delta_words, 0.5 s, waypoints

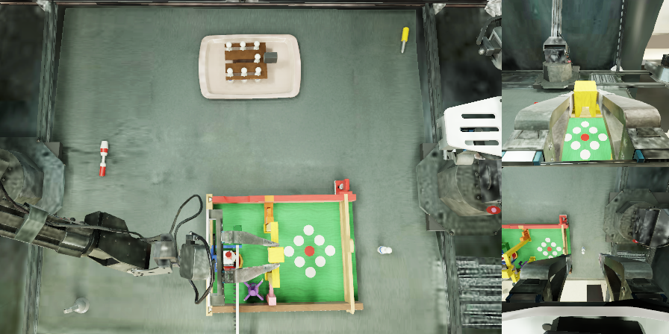R 293 520 117, 0 100 -1, 100 0 1, 35. L 47 675 -19, 100 0 1, 1 0 -100, 23. Camera 858, 2 98 18, 100 -2 0

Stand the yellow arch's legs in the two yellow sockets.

R right 0 tipaway 0 open 1 L down 9 away 1 tipaway 0 close 23
